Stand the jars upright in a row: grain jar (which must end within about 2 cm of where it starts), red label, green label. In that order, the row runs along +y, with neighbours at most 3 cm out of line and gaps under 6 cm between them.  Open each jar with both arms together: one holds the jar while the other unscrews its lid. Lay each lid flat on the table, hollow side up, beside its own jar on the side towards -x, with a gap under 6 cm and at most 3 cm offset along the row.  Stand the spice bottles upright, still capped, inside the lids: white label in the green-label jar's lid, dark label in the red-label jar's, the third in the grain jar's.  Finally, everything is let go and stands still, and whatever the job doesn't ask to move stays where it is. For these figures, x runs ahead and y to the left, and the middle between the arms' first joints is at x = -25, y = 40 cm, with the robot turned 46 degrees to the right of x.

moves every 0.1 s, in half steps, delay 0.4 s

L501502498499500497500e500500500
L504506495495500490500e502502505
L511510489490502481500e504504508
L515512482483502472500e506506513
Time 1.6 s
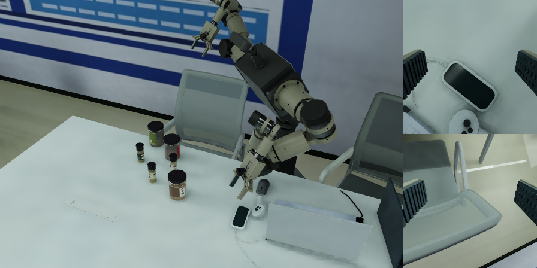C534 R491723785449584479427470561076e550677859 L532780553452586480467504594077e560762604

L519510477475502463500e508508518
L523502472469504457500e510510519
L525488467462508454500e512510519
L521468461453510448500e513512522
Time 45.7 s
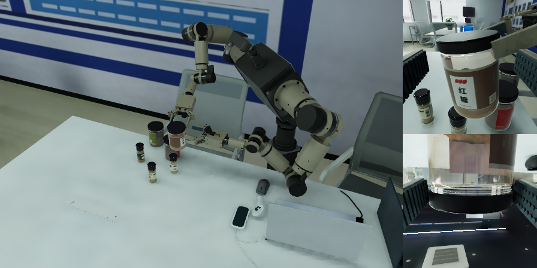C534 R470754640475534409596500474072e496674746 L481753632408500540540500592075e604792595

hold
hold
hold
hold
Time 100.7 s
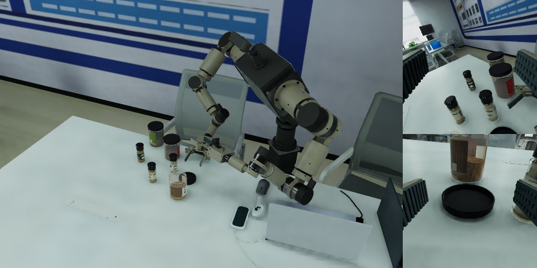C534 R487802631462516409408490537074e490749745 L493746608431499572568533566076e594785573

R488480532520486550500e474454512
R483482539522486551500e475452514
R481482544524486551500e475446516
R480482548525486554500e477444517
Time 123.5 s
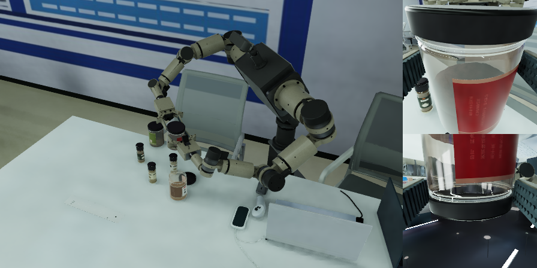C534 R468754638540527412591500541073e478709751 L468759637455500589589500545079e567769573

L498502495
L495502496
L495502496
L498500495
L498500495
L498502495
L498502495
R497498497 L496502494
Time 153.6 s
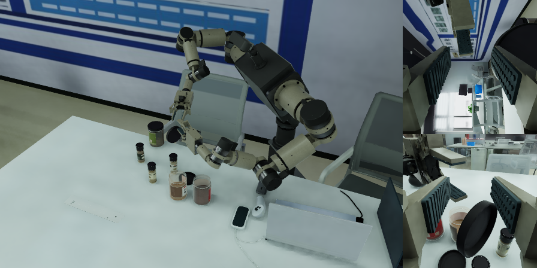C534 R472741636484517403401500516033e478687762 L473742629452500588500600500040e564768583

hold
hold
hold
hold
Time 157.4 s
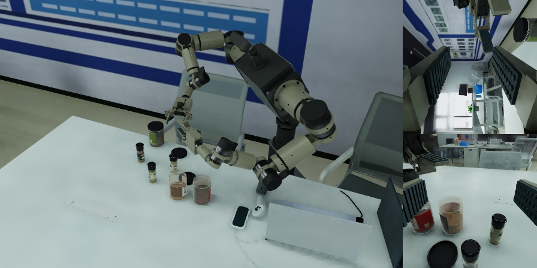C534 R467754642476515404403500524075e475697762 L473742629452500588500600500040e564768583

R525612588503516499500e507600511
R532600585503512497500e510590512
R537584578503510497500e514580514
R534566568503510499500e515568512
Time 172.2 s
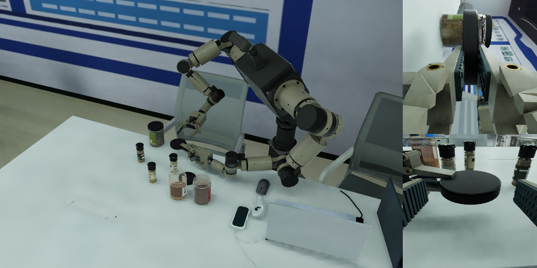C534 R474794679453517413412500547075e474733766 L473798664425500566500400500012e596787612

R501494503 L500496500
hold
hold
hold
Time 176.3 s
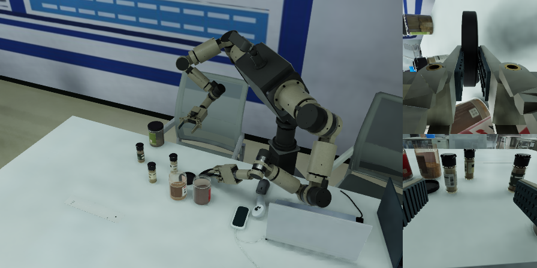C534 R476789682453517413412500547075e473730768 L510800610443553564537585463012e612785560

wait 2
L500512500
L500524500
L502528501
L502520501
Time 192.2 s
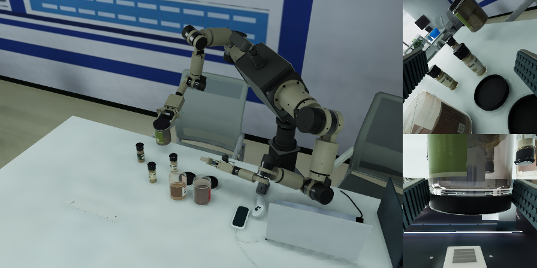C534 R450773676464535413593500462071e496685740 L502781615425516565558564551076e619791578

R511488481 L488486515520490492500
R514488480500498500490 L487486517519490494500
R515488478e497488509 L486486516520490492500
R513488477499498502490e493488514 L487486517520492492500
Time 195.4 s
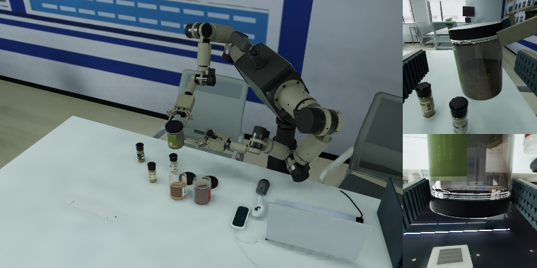C534 R468756645473534410596500471070e501672742 L483758632408500540540501592076e608787621

R502496494 L497494501
R502496494500498500490 L498494499e496506483
R501496496 L498496499503500499500e496506482
R501498496 L497498501
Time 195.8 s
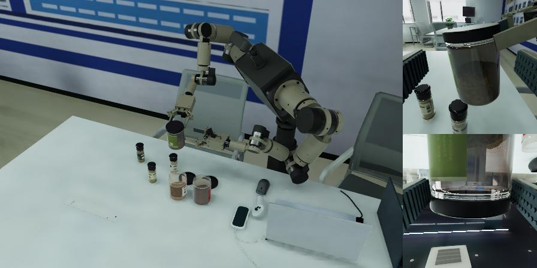C534 R469756643474535410596500472070e501672743 L483756632408500540540501592076e608788619

R501498496 L497496501
R501498496 L497496501
R501496496 L498496499
R502496494 L498496499
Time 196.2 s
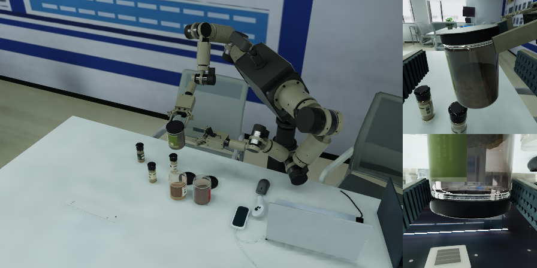C534 R469755642474535410596500473070e500672743 L482755632408500540540500592076e607788617

R502498494 L497496501e499504487
R501498496e491502507 L499496502e499506485
R501498496500498500490e488502508 L500498500
R501498496 L498496499
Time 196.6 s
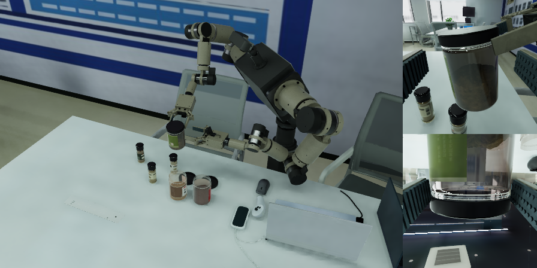C534 R470754641474535410596500473070e501672743 L482754632408500540540500592076e606788617

R501498496 L497496501
R501498496
hold
hold
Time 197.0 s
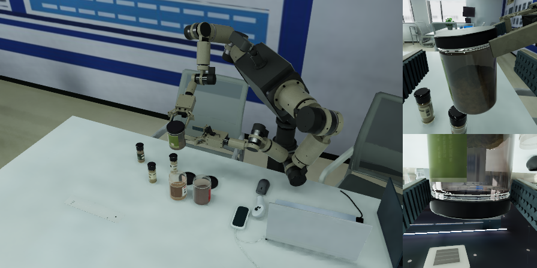C534 R470754640475535410596500473070e500672743 L481754632408500540540500592076e605789615

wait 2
L491506501
R500500500498500499490 L480514503
R500500500496500500490 L479516505
L482514504
L484512503
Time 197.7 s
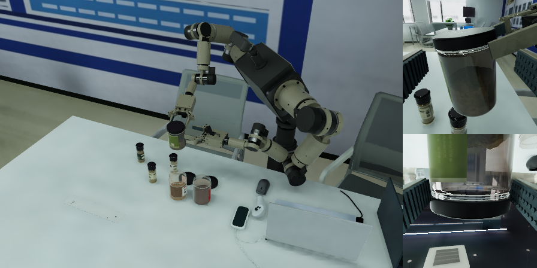C534 R470754640475535410596500473070e500672743 L481754632408500540540500592076e605789615

L486512503
R500500500496500500490 L486510503
Re487510506 L487508501
L491506501e497504486
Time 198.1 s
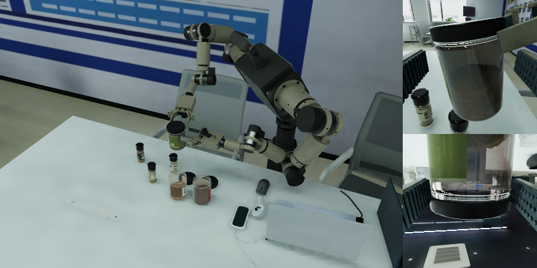C534 R470754640475533409596500473070e499673743 L476757633408500540540500592076e603788615

R500500500497500501490 L490504503e497504486
R500500500495500502490 L490502505
L490500505
R500502500497500501490 L490500503
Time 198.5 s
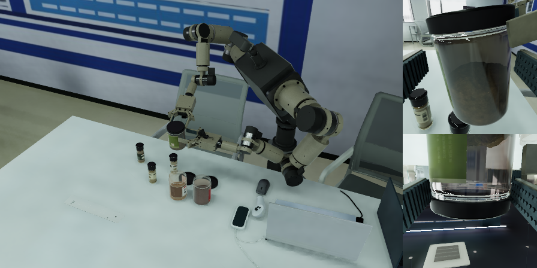C534 R470754640475532409596500474070e498674743 L474759634408500540540500592076e602788614

L493500502
R501500498496500500490 L493500502
Re483516506 L492500504
R500502500496500500490e483514506 L494500504
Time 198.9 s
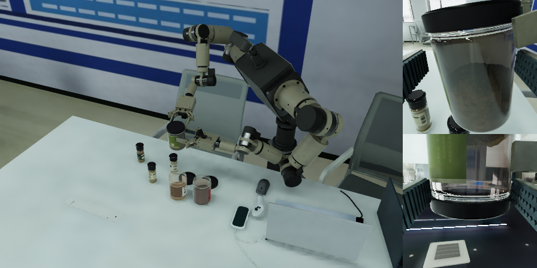C534 R470754640475530408596500473069e498675743 L471759634408500540540500592076e600788613

L495500502
R500502500497500501490 L496500500
L496498500e498502489
R500500500496500500490 L495500502e498504489
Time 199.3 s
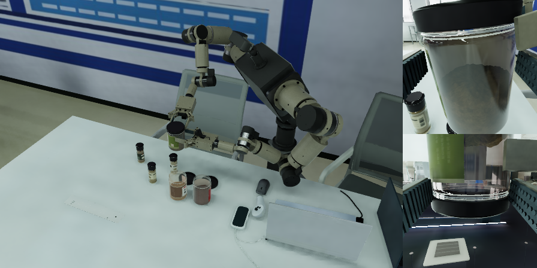C534 R470754639475528407596500474067e496676744 L470760635408500540540500592077e599788613

R500500500493500502490 L497500503
L497500503
R500502500496500500490 L495500502
Re485514507
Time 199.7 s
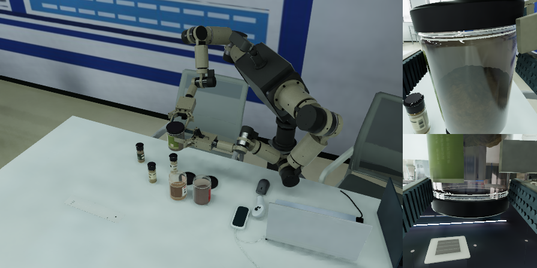C534 R470754639474526407596500473067e495678744 L469760635408500540540500592077e598788612

R501502498497500501490 L497498501
R501500498495500502490 L497498503
L496500505500500500507
R500502500497500501490 L496500505
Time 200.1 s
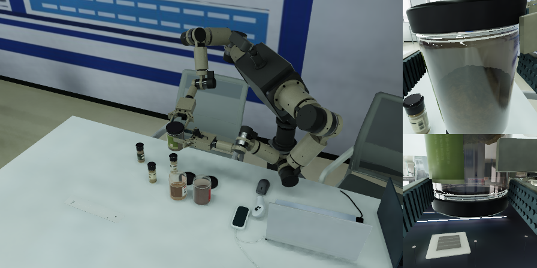C534 R470754639474523406596500473066e493680744 L468760636408500540540500592079e597788612

L497498503e498502489
Le499504487
Re490510505
Re490510505 L501498503500500500490
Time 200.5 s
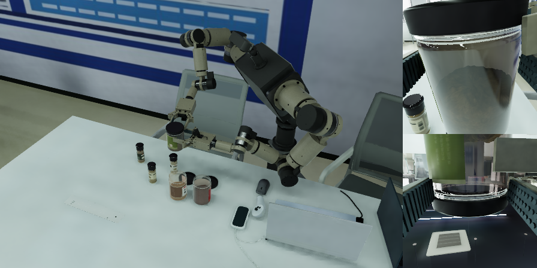C534 R470754639474521406596500473066e492682744 L467760636408501539539500592081e597788612

hold
hold
hold
hold
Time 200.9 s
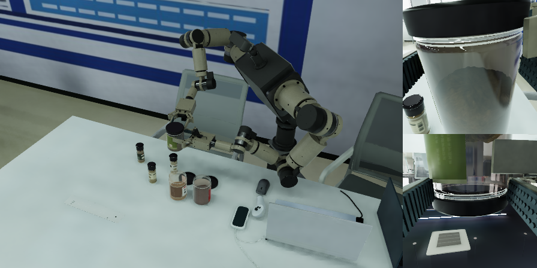C534 R470754639474521406596500473065e491682745 L467760636408501539539499592081e597788610

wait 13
R502500501497500501514
R502500501497500501511
R500502500500500500509
hold
hold
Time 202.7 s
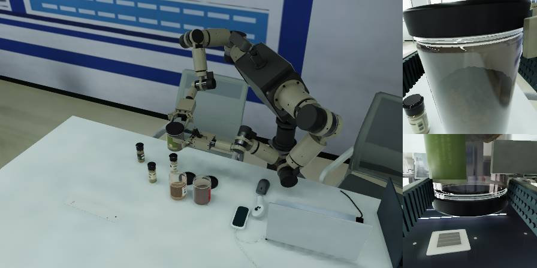C534 R470754639474520406596500473066e491683745 L467760636408501539539499592080e597788611

hold
hold
R499500497
R500500496503500499500
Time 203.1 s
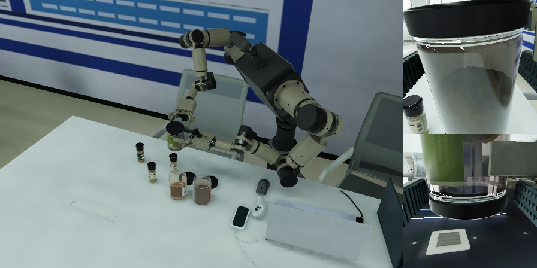C534 R470754639474520406596500473075e491683745 L467760636408501540540500592080e597788611

R500500494505500498500
R498498493
R498496495503500499500
R498498495504500500500
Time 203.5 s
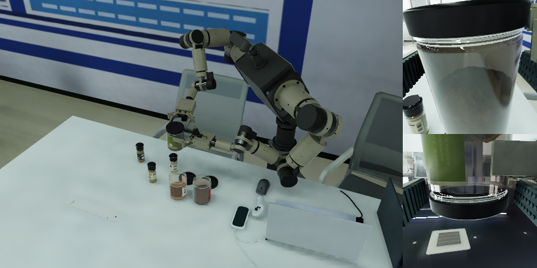C534 R470754639474521406596500473075e491683745 L467760636408501540540500592080e597788611

R498498495
R500498496503500499500
R500498494
R498498493503500499500
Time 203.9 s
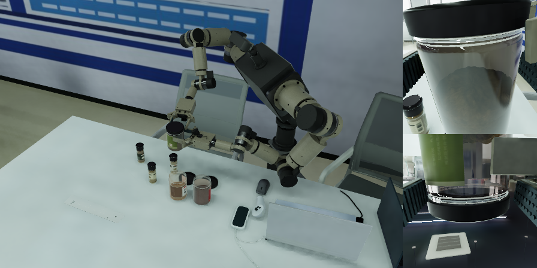C534 R470754638474524406596500473075e492681745 L467760636408500540540500592080e597788611

R500500496504498500500 Le500504489
R500498496 Le500504487
hold
hold
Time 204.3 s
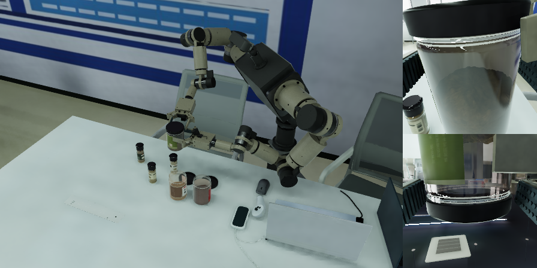C534 R469754637474526407596500473077e493680744 L467759636408500539539500592080e597788611

R500498500500500500460
R500498500500500500460
R503500499500500500460
R503500499500500500460
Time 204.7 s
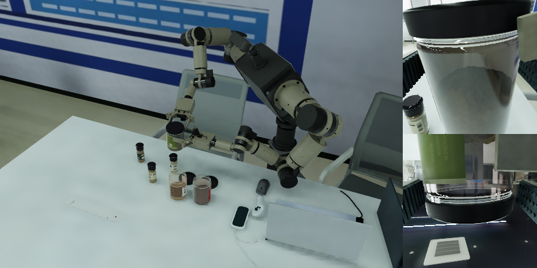C534 R469754636475528407597500474078e493679745 L467759636408500539539499592080e597788609

R501500498500500500460
hold
hold
R500500500500496500490 L500500500499504502490
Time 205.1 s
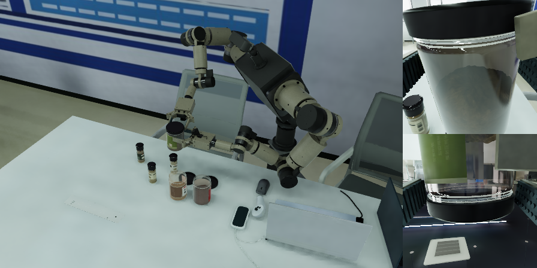C534 R469754636475528407596500474076e493679745 L467759636408500539539499592080e596788609

Re487506512
R498500499500496500490 L500500500498504499490
R498500499500494500490 L500500500500506500490
R498498499501496498490 L500500500500506500490
R500500500501496498490 L500500500500506500490
R500500500498494499490 L500498500500506500490
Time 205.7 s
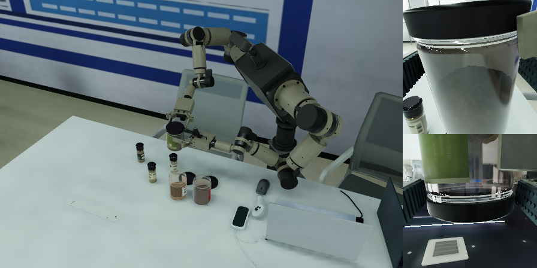C534 R469754636477528407597500476076e492680746 L467760636409500541541500591080e596789607

R498500499500494500490 L500500500498506499490
R498500499500494500490 L500500500500506500490
hold
hold
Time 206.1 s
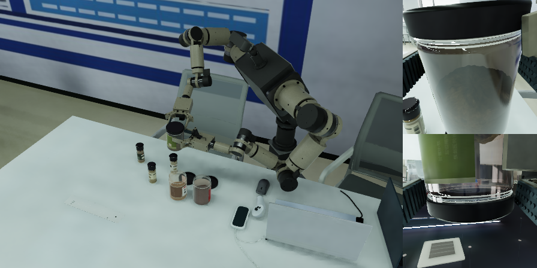C534 R469754636481528406598500480076e489681748 L467760636411500546546499589080e594789602

hold
hold
hold
R500500500500496500490 L499500502500504500490
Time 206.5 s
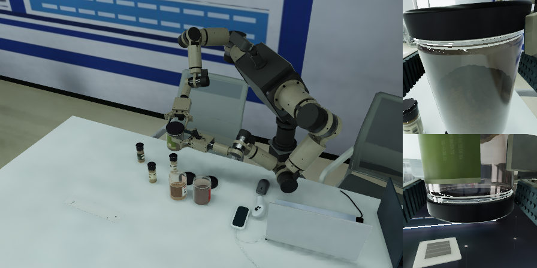C534 R469754636484527405599500483076e487682751 L467760636412500548548499588080e593789599

L499500502499506502490
R498500499500494500490 L498500499499506502490
R500500500500490500490 L500500500500508500490
R498500499500490500490 L500500500498510499490
R498500499500490500490 L501500498498512499490
R497500501499488497490 L500498500499512502490
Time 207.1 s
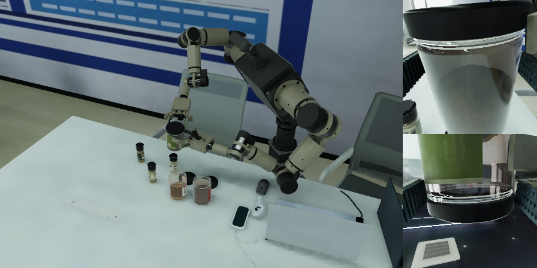C534 R469754636486528405599500486076e486683752 L467760636414500551551499586080e592788596

R497502501501488498490 L498498499499512502490
R497502501500488500490 L500498500500512500490
R498500499500486500490 L500498500500512500490
R496502500500488500490 L498498499499514502490
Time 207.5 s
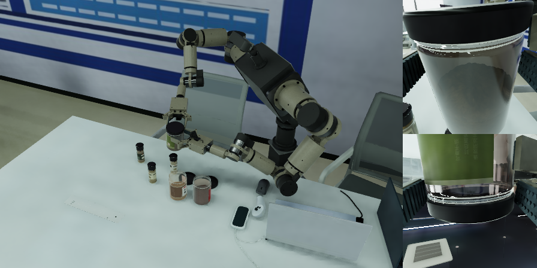C534 R469754636494528404600500494075e481686756 L467760636418500558558499582080e589787589

R497502501500486500490 L499498497499516502490
R497502501500484500490 L501498498500516500490
R497502501500482500490 L498498499500518500490
R497504501500482500490 L498498499500518500490
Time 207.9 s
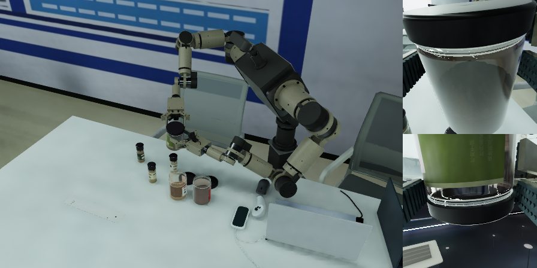C534 R469754636504528404600500505075e477692761 L467760636424500566566499576080e586785583

R496506500500482500490 L498498499500518500490
R498504499502482501490 L500498500500520500490
R500504500502482501490 L500498500500518500490
R500504500499482502490 L500498500500516500490
